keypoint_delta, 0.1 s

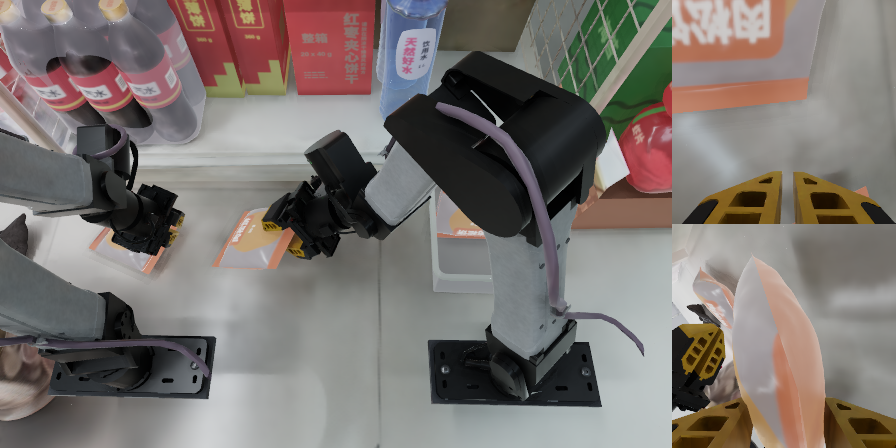R -112 676 305, -76 65 2, 57 69 -46, 33. L -293 700 328, 14 96 24, 41 -28 87, 4. Camera 783, -3 90 43, 100 3 0

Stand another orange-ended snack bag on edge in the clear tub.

R519451511505507491498492482 L498499499500499499503497507
